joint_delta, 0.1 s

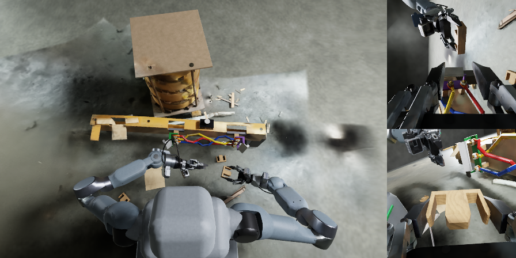R joints -88 18 3 88 65 36 -62, 250 -232 307, 29 94 -16, 92 -32 -24, 72. L joints 31 -41 40 -108 44 -34 7, 277 -107 355, -8 -95 -31, -12 32 -94, 39. Camera 57 -22 1546, 36 -2 -93, -2 -100 1

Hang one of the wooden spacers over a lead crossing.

R547563495515492485487487 L484504521499497510488501
